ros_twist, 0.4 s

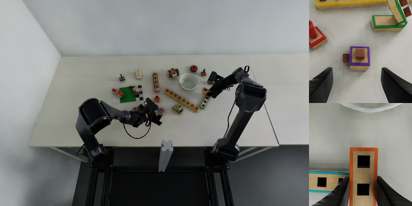R 404 -328 42, 10 41 -91, 87 -47 -12, 31. L 249 15 53, 49 -49 -72, -70 -71 0, 62. Camera -170 16 934, 48 1 -88, 2 -100 0

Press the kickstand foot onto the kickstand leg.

right_twist: {linear: {x: 0.005, y: -0.014, z: -0.007}, angular: {x: 0.00, y: 0.00, z: 0.00}}
right_gripper: {position: 0.000}
left_twist: {linear: {x: 0.000, y: 0.000, z: 0.000}, angular: {x: 0.00, y: 0.00, z: 0.00}}
left_gripper: {position: 0.062}
